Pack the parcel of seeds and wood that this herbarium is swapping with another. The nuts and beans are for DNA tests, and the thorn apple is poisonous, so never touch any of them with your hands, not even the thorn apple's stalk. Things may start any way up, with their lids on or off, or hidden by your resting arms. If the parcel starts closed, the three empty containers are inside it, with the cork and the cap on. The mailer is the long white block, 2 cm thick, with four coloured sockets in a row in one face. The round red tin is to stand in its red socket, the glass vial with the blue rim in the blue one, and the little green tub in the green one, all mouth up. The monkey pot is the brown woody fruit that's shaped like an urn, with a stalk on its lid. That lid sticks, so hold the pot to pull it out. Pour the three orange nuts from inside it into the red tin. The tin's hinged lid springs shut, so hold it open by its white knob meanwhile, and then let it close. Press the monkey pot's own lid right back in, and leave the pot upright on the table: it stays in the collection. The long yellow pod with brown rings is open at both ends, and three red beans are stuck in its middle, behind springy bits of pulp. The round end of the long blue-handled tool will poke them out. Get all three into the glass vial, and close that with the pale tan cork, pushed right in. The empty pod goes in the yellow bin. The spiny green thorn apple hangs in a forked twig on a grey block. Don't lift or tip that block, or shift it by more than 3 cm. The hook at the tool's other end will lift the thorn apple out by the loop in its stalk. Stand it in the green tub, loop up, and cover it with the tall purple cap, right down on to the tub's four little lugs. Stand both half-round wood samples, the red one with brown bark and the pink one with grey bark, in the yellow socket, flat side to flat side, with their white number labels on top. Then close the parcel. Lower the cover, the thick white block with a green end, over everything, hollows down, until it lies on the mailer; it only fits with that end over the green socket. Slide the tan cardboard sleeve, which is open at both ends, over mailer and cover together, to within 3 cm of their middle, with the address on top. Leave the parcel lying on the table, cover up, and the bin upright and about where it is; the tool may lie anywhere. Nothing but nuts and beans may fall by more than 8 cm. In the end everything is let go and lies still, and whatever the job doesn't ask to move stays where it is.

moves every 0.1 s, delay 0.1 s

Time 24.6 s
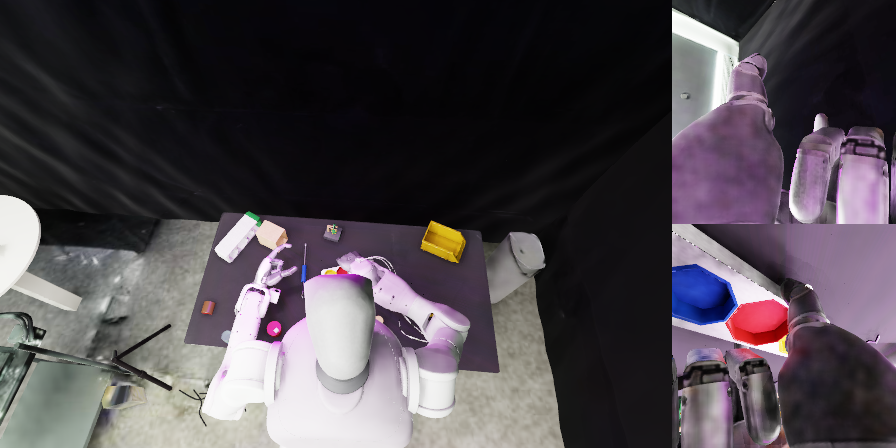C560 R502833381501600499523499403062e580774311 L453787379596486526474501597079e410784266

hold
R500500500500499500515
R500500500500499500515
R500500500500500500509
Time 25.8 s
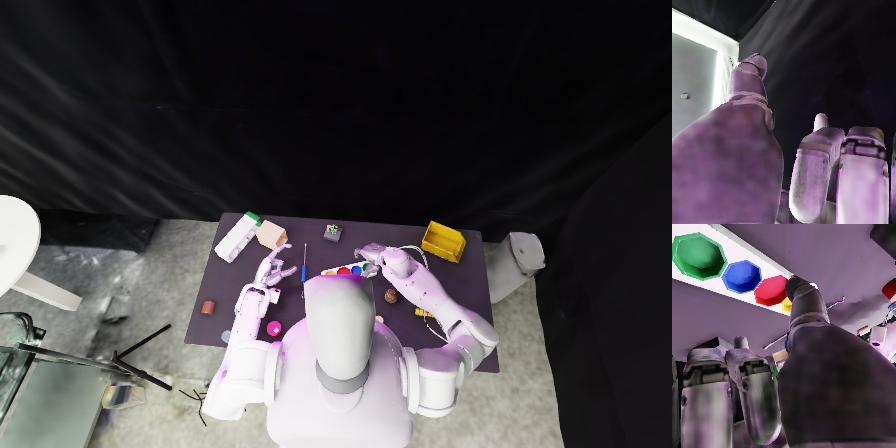C560 R521810381477597494523499403070e597767302 L453787379596486526474501597079e410784266

R507495500
hold
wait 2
L497502499500500503500e496498500
L490508495502501512500e485491497
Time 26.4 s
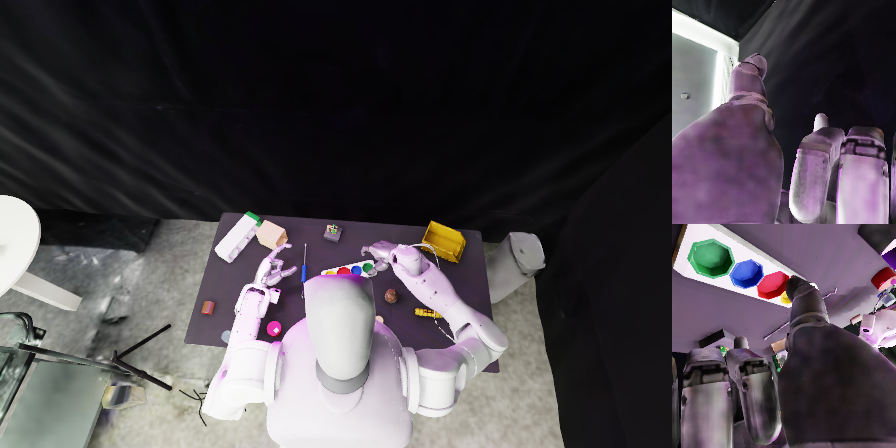C560 R525807381472596493522499402070e601764299 L453787379596487526474501597079e408783266

L480514490504502524500e471481495
L472517486506504534500e460471494
L468518483508507540500e455462496
L466517481509511543500e454454499
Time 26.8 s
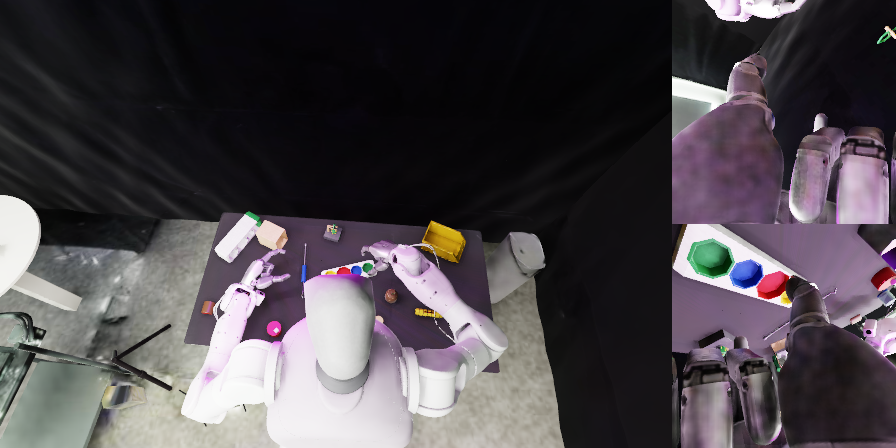C560 R525807381472596493522499402070e601764299 L442794373593531520485482597079e394771264

L467515481509514544500e457449504
L470512483510517543500e463447509
L476509486509519539500e470449514
L481507489507519532500e478455516
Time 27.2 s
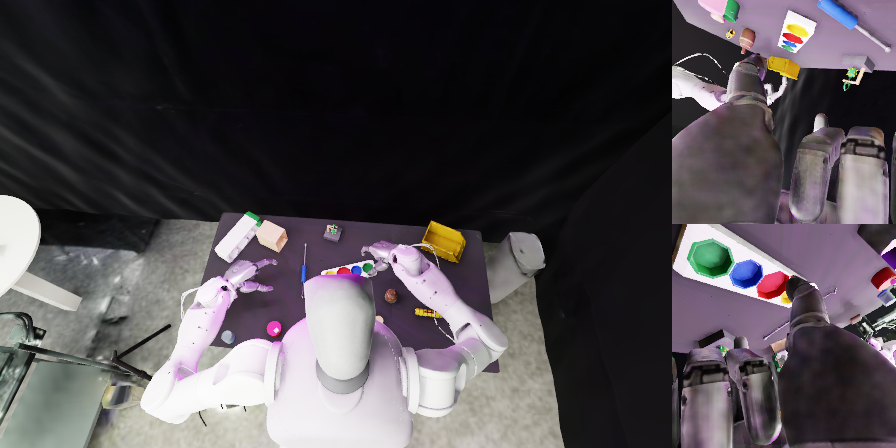C560 R525807381472596493522499402070e601764299 L430799366566575510518471594079e380754266

L487505492505516524500e486466514
L493502495503510514500e493480509
L497500498502504505500e497492503
hold
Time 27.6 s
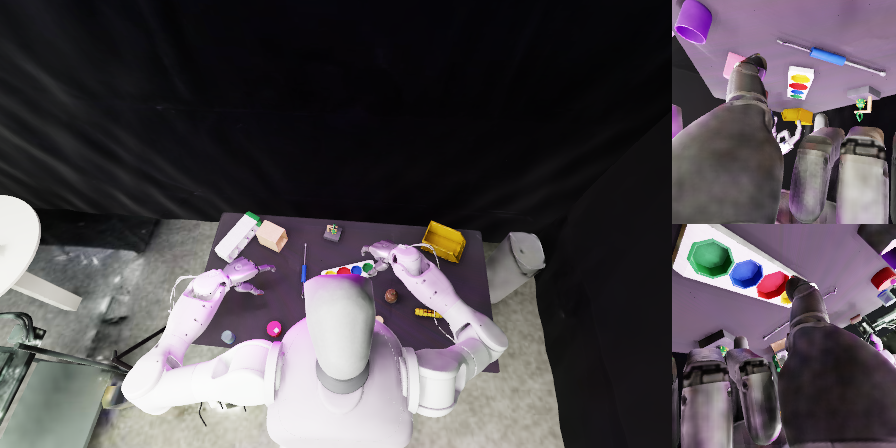C560 R525807381472596493522499402070e601764299 L425801364542590505544474586079e374741271

hold
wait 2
L504509491499504503500e499496502
L512529468497514509500e497488506
L516547440494525514500e495480511
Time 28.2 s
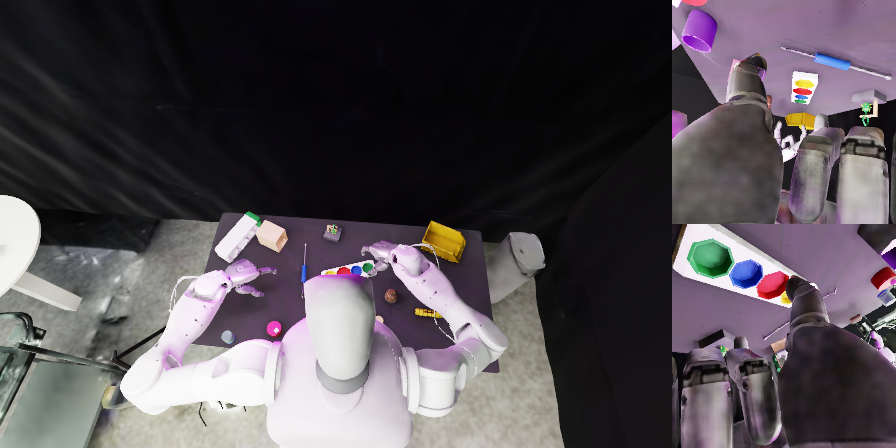C560 R525807381472596493522499402070e601764299 L427804360538592502550477583079e373739272

L513551422492530515500e495476514
L505541423492528512500e496478513
L500524447494519507500e498485509
L499509478498508503500e499494504
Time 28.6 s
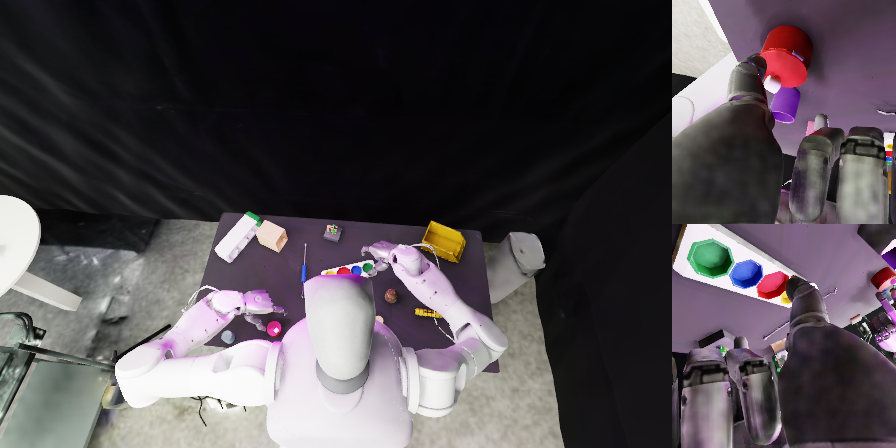C560 R525807381472596493522499402070e601764299 L431822331517597481581497559079e372731276

L500501497
hold
hold
hold
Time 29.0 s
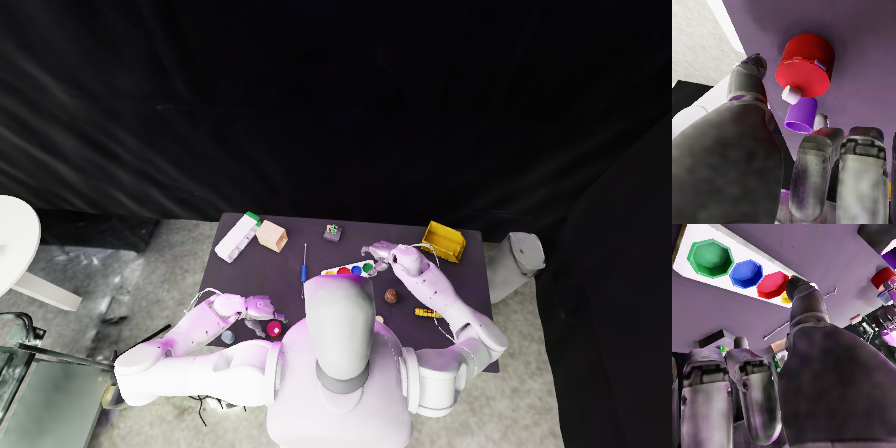C560 R525807381472596493522499402070e601764299 L431824328515597480584499555079e371730277

L500501500e500503499
L500503500e501504500
L500506500e501504503
L500507501500501500500e501505505
L500507503500502500500e501506505
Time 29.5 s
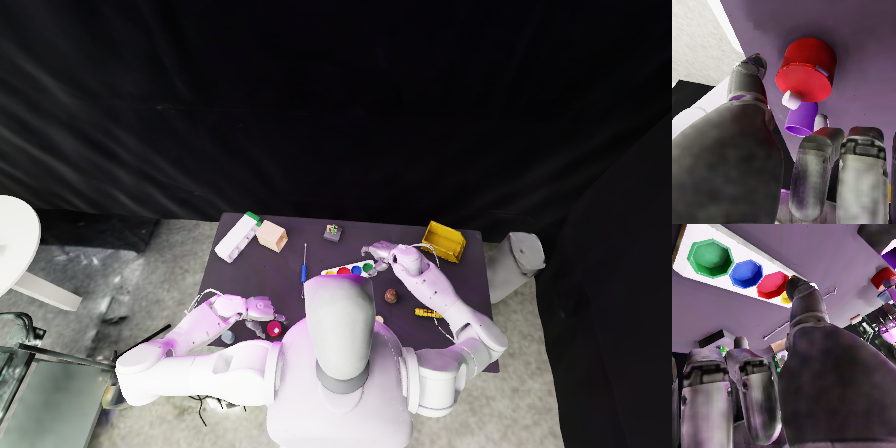C560 R525807381472596493522499402070e601764299 L431826327515597479584499555079e372731277

L500508502e501506506
L500506503501502500500e501504505
L500505502e501503505
L500503502e501502503
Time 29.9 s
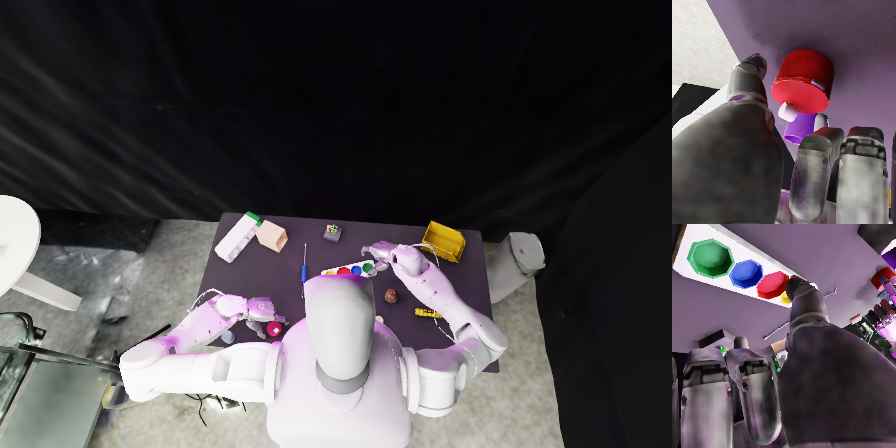C560 R525807381472596493522499402070e601764299 L431829327514597478585499553079e372733279

Le500501501
hold
hold
hold
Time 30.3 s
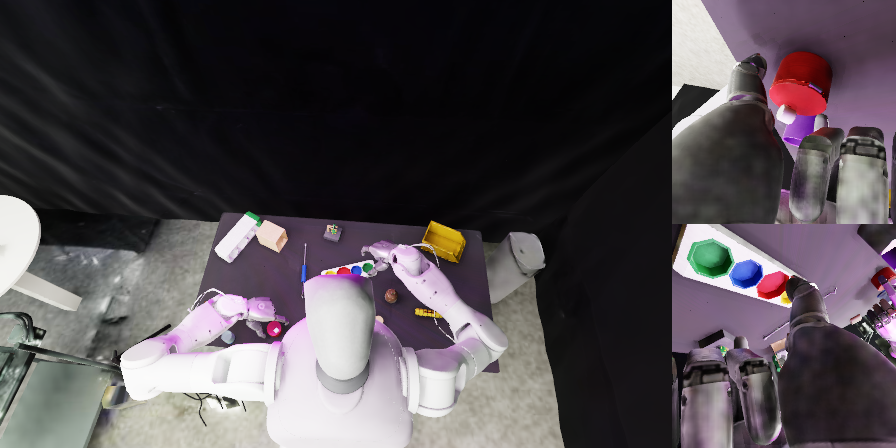C560 R525807381472596493522499402070e601764299 L431829328514597479585499552079e372733280

hold
L500500500500501500460
L500500500500501500460
L500500501500500500478
L500500500500500500488
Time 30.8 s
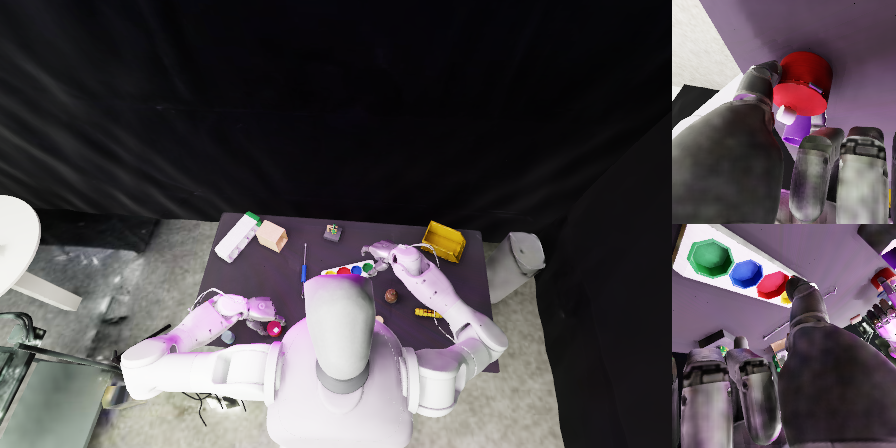C560 R525807381472596493522499402070e601764299 L431829328514597479585499552052e372733280

L500500499500500500488
L500500500500500500488
L500489500
L500478500
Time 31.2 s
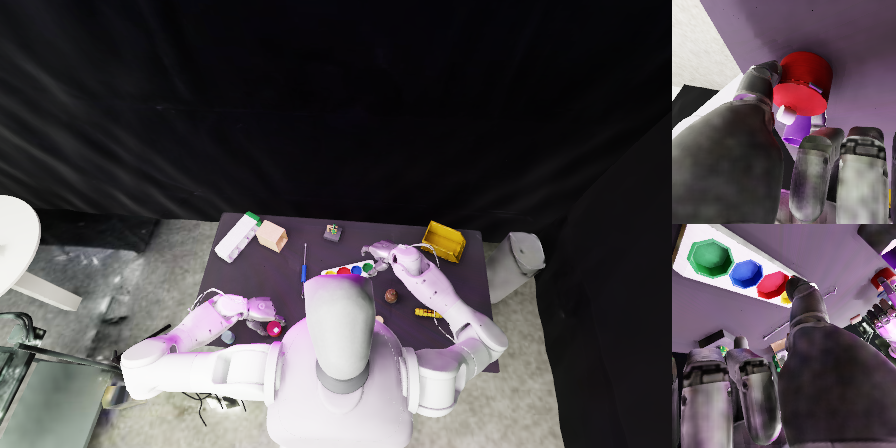C560 R525807381472596493522499402070e601764299 L431828328514597479585499552052e372732280

L499485501
L499497500
hold
hold
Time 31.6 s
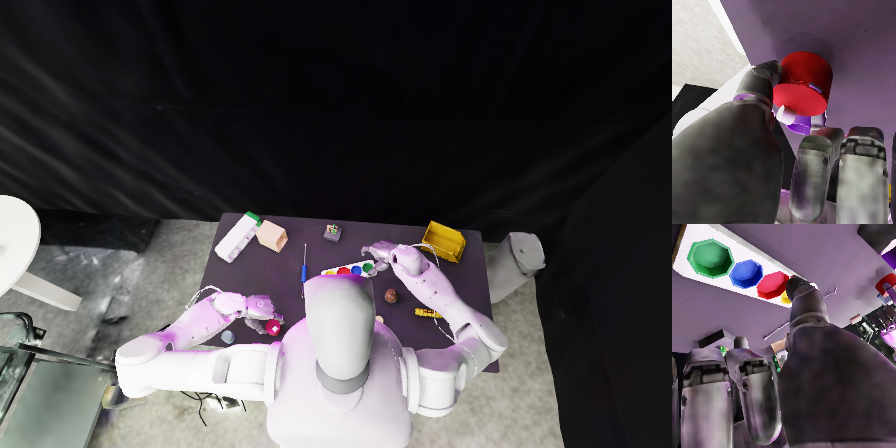C560 R525807381472596493522499402070e601764299 L431824328514597479585499552052e371728281

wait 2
L503500504500498499490e500503500
L510501515501494499490e501512500
L519503530501488498490e503523501
L529503542501483496490e507534505
L540499552501481495490e511541511
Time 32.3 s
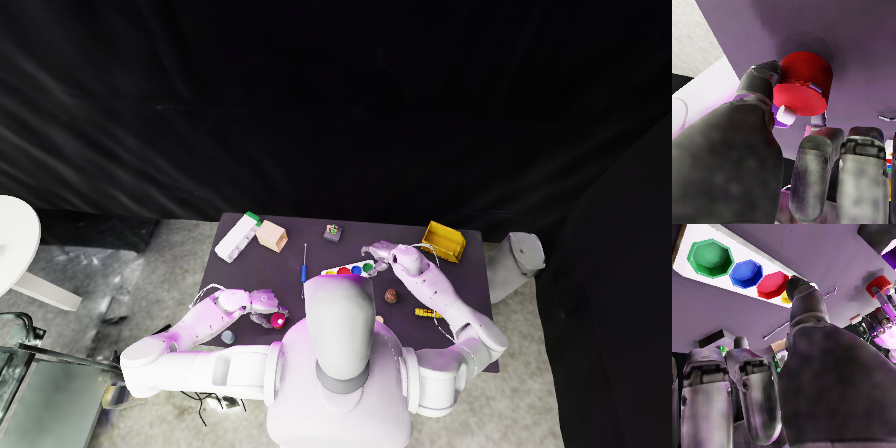C560 R525807381472596493522499402070e601764299 L437825337519597482578497563052e373735282

L549495557500481495490e517545519
L558490560499483495490e523546529
L566483558498487496490e530541539
L571476552497491498490e535534546
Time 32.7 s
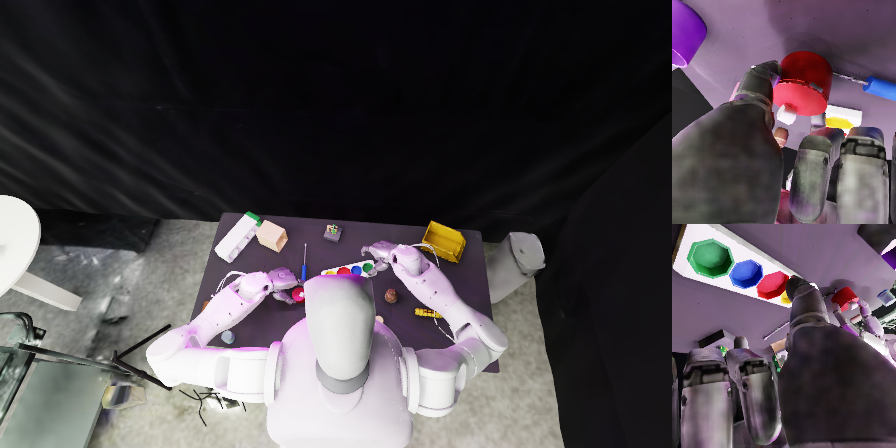C560 R525807381472596493522499402070e601764299 L461822364529595487556494583052e383754294

L571471544498495500490e539524549
L568468535499498502490e540514549
L561467527500500504490e538505545
L550469518501501505490e534499538
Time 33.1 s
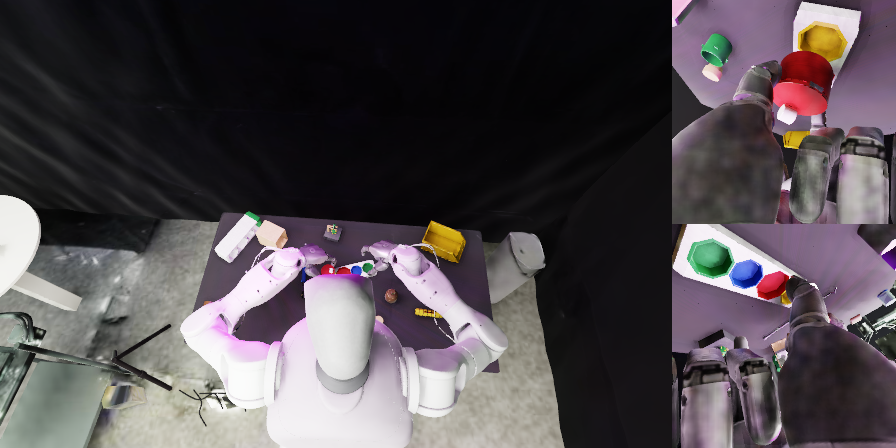C560 R525807381472596493522499402070e601764299 L486811379528595486552498586052e396762311

L537476511502502505490e526496528
L521486505501502503490e515496516
L508494502e505498506
hold
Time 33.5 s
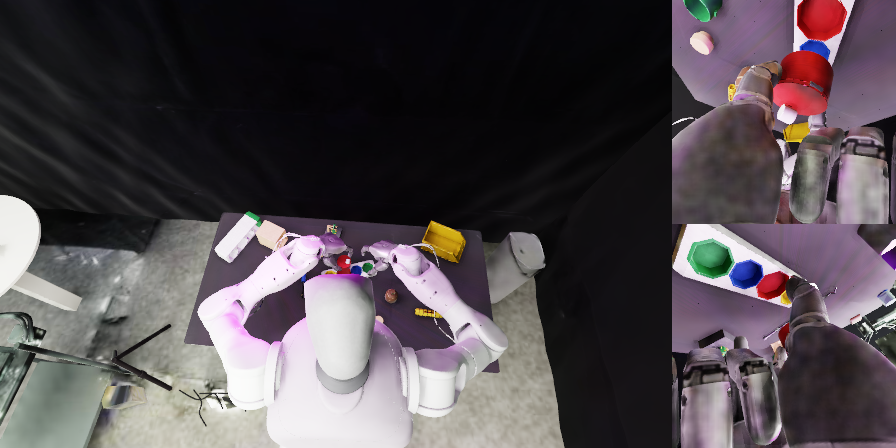C560 R525807381472596493522499402070e601764299 L499803383522597487553499584052e405761322

hold
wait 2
L500520502e504506497
L500559502e511518492
L500568496e512520490
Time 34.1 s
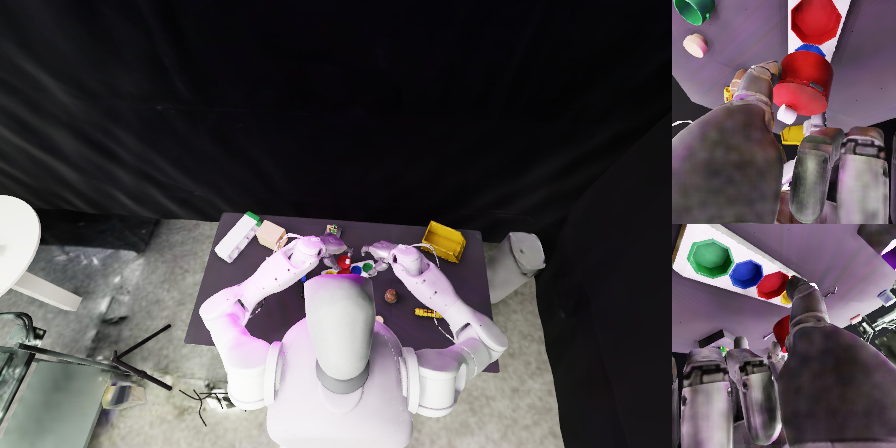C560 R525807381472596493522499402070e601764299 L498810384522597487553499585052e406762321

L501534494e506510495
L501506499
hold
hold
